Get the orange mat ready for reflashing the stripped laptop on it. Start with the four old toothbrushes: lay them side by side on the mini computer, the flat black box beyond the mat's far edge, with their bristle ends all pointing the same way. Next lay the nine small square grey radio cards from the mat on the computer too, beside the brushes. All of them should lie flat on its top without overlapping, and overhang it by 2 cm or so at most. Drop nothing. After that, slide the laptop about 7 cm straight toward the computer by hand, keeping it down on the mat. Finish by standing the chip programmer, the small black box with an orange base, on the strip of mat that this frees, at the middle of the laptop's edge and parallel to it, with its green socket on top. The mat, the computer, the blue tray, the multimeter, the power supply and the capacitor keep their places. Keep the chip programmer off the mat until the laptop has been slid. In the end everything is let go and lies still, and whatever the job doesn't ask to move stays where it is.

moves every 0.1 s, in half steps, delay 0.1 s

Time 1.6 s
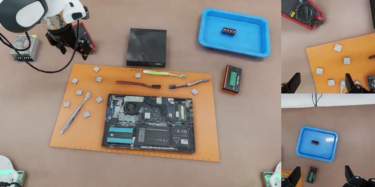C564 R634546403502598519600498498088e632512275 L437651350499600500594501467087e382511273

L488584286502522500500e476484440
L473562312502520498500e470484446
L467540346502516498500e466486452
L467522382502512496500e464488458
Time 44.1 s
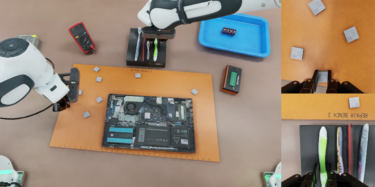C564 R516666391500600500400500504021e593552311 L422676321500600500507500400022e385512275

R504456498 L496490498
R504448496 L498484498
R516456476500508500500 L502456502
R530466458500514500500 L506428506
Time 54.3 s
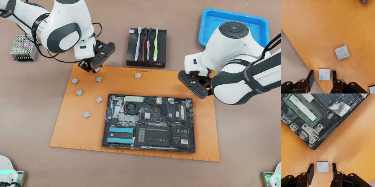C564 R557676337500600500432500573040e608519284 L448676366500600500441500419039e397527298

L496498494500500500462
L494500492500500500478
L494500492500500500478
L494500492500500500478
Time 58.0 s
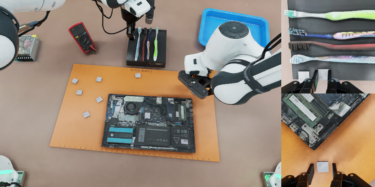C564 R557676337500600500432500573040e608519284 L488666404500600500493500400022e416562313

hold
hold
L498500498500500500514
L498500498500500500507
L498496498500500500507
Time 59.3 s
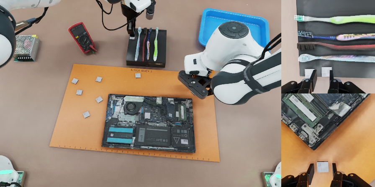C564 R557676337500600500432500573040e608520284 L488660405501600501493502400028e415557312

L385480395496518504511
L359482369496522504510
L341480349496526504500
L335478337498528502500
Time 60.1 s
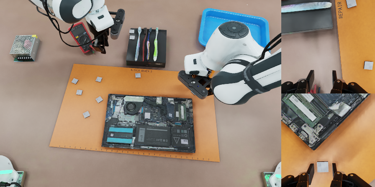C564 R557676337500600500432500573040e608520284 L456660379501600499479500402040e399528297

L347520343502532502500
L359540355502530502500
L371552367502528502500
L407548399502524502500
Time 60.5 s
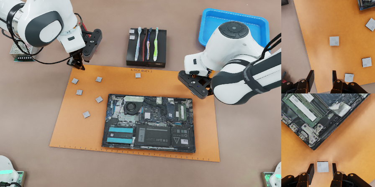C564 R557676337500600500432500573040e608520284 L435665360501600499470499405040e390518288

L437542428502520502500
L466530456502516502500
L482522474502514502500
L490518484502514502500
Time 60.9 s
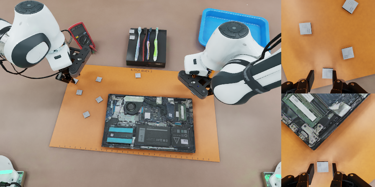C564 R557676337500600500432500573040e608520284 L426673350501600499466499406040e388517287

L492518488502514502500
L492516490502512502500
L492514490500512502500
L492510488500512502500
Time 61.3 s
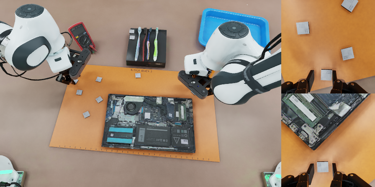C564 R557676337500600500432500573040e608520284 L426675350501600500465500406040e388518288

L492506490500512502500
L492504492502512502500
L494504492502512502500
L494504490500510502500
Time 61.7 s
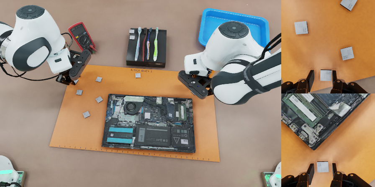C564 R557676337500600500432500573040e608520284 L426675350500600500463500407040e389518288

L496502490500506500500
L498500494
hold
hold
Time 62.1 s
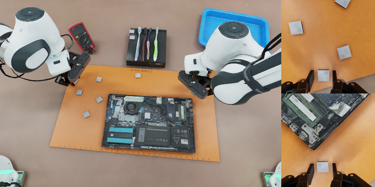C564 R557676337500600500432500573040e608520284 L425676349500600500461500408040e388518288

hold
hold
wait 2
L500496500500500500460
L500496500500500500460
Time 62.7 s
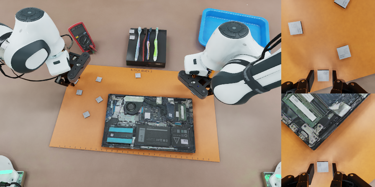C564 R557676337500600500432500573040e608520284 L425676349500600500460500408039e388518288

L500496500500500500462
L498498496498500502478
L498498496498500502478
L498498496498500502478
L498492496
L498486496
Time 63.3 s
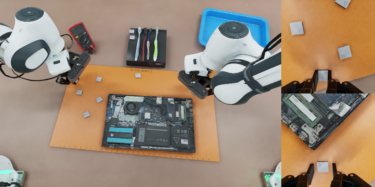C564 R557676337500600500432500573040e608520284 L425676349500600500460500408022e388518288

L500456498
L502428502
L520402516502496498490
L538388530502494498490
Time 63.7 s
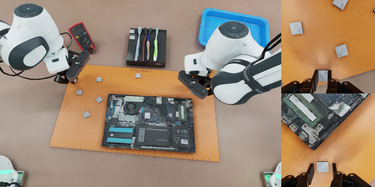C564 R557676337500600500432500573040e608520284 L425670349499600499460499408022e386516284

L572408553502488498490
L603434573500482498490
L629470589500476498490
L647498597498476498490
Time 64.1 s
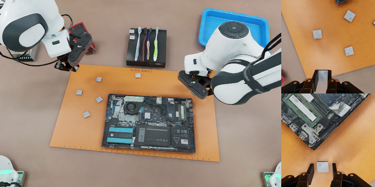C564 R557676337500600500432500573040e608520284 L432656356499600501463501407022e384514280

L655520605498474500490
L659532611496474500490
L659536615496474500490
L659534617496474502490
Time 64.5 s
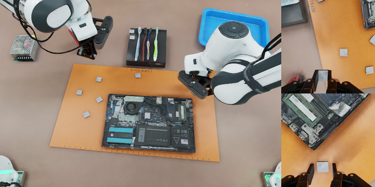C564 R557676337500600500432500573040e608520284 L451653368500600501474501404022e392520288

L657540617498474502490
L659546617498474502490
L647554609498476500490
L637560601500478502490
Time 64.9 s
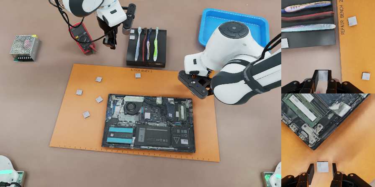C564 R557676337500600500432500573040e608520284 L471655383500600500485500401022e403532300

L605562577500484502490
L578558555500488502490
L552548534500492500490
L534538520500494500490
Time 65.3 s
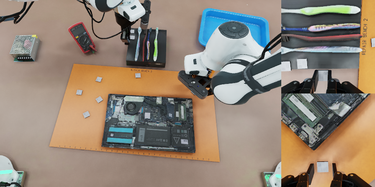C564 R557676337500600500432500573040e608520284 L484661393500600499491499400022e412546308

L524528510
L520522504
L520520502
L520520502
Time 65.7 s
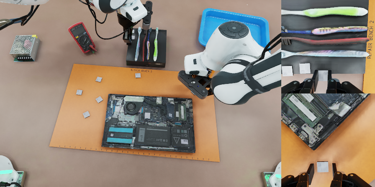C564 R557676337500600500432500573040e608520284 L485663394500600499491499400022e413550309

L518520502
L518520502
L518520502
L518518502
L518514500
L512508500
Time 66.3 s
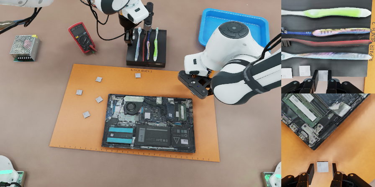C564 R557676337500600500432500573040e608520284 L486665395499600500492500400022e414552310

L506502500
hold
L496496500
L496496498
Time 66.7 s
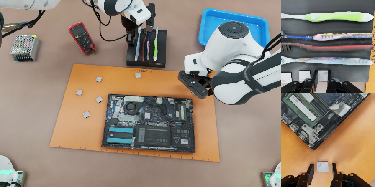C564 R557676337500600500432500573040e608520284 L488666395500600500493500400022e416553310

L496498496
L496498496
L496498496
L496498496
L496498496
L496498496
L496498496
L496498496
L496498496
L498496496
L498496496
L500496496
L500496498
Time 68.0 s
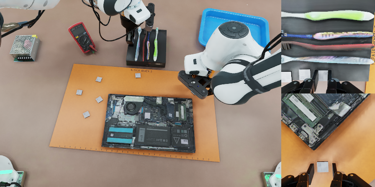C564 R557676337500600500432500573040e608520284 L487666395499600499494499400022e415553310

hold
hold
hold
R500500500500500500460 L500502500500500500514
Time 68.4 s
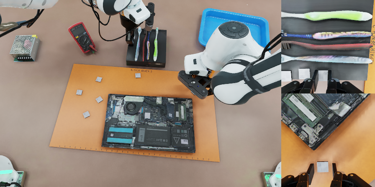C564 R557676337500600500432500573040e608520284 L487666395500600499494499400022e415553310

R500500500500500500460 L500502502502500500507
R500500500500500500461 L500498502502500500507
R500500500500500500475 L502496502
R500500500500500500479 L502482502
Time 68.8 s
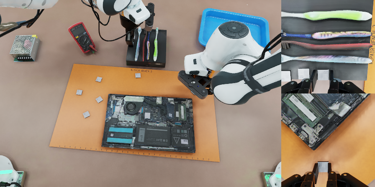C564 R557676337500600500432500573022e608520284 L487666394500600499494499400028e415552309

R500500500500500500479 L502470502
R500494500500500500479 L500462500
R500486500 L498456498
R498458502 L486466476500496502500
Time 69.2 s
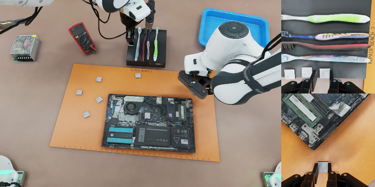C564 R557676337500600500432500573022e608519284 L488662395501600500493500400028e414551309

R498428502 L476476456498492502500
R492402520498508498490 L453488414498484502511
R486384536498514500490 L439494382500476502511
R471400574498526500490 L425496353502470502510
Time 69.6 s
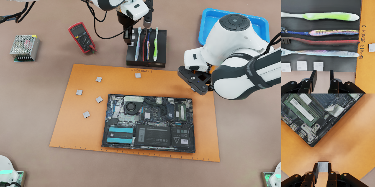C564 R556667340501600500434501575022e610517281 L484659388500600499498499400039e411542304

R455426604498536502490 L415492335502466502500
R443462630498546502490 L409488329502464500500
R435490647496550502490 L405486331504464500500
R427512657494552502490 L405486335504464500500
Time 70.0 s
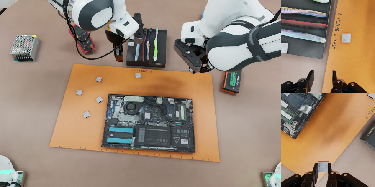C564 R550655357500600503449498586022e610519283 L473660364499600498513498401040e404527292

R423524661494552500490 L407486339504464500500
R417524663494552500490 L411484341504464500500
R415522663494552500490 L417484345506464498500
R411524661494552502490 L419504347506464498500
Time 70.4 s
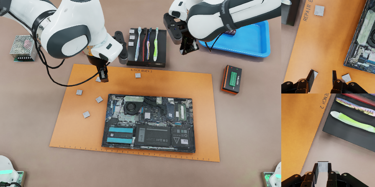C564 R544657378501600502470499595022e604528295 L460660342498600497527498404040e396517281

R409530661496552502490 L421522349506466498500
R413536649496548502490 L429540363506468498500
R417542637496542500490 L439552378506472498500
R431542599498530500490 L461550418506480498500
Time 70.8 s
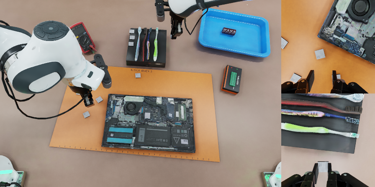C564 R534660403500600500498500600022e596547308 L446666316498600498544498410040e388512270

R443540566498520500490 L484544452506486498500
R454530532500510502490 L504534484506492498500
R464518510 L516528502504496498500
R472508498 L524528510
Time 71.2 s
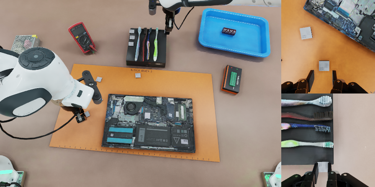C564 R530666412500600500506500600022e592562315 L440672308499600498548499412040e388511269

R476500492 L526528512
R478498490 L526524514
R480500490 L526520514
R480500490 L526514516
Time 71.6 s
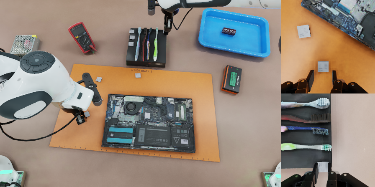C564 R529666413500600500507500600022e591563315 L440674308499600498548499412040e390512271

R480500490 L528510516
R484500492 L528508518
R488502496 L528508518
R496502498 L526508514
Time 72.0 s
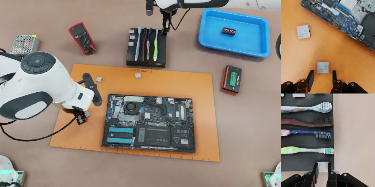C564 R527666411500600500507500600022e590564314 L441675309500600499549499413040e391513272

L518508510
R504500502 L510506506
R504500502 L502504504
hold
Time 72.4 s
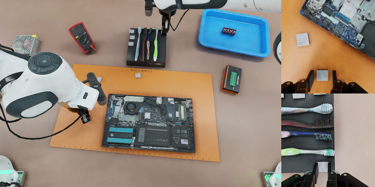C564 R527667411500600500507500600022e589564314 L444676310500600499549500413040e393514273

L496498500
L496498498
L496498498
L498498498
R500500500498500500514 L498496498500500500460
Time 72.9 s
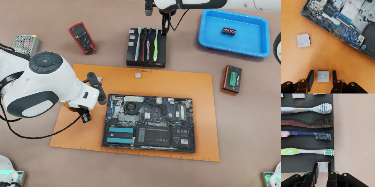C564 R527667412500600500507500600022e590564314 L444676310499600500549500413040e394514273

R500500500498500500508 L498496498500500500460
R498496500500500500508 L496496498500500500461
R498492500 L496498492500500500478
R498474500 L496498492500500500478
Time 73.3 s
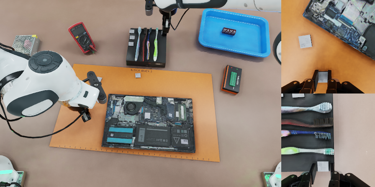C564 R527666412500600499507501600029e590565314 L444676311500600500549500413022e394514273

R498458500 L496498492500500500478
R500442496 L496492492
R502432494 L496484492
R514440474498506500500 L496456494
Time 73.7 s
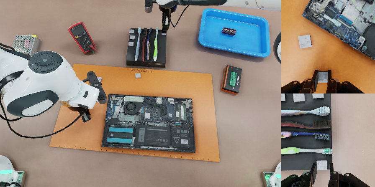C564 R526661413500600500507500600029e590563314 L444676311500600500549500413022e393513273

R526454456498510500500 L496426496
R547474416498522498511 L508398516500504500490
R569486379498530498511 L522376538500508498490
R585490349498538498511 L547390580500520498490
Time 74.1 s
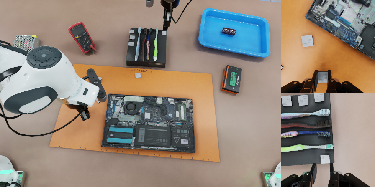C564 R528657409499600500514501599034e591556311 L445670312498600500549501413022e390512270

R599488329500540498500 L565416613500528496490
R607484319500542498500 L577452641498532498490
R611484315500542498500 L585482655496534500490
R611484315500542498500 L593506663494536502490
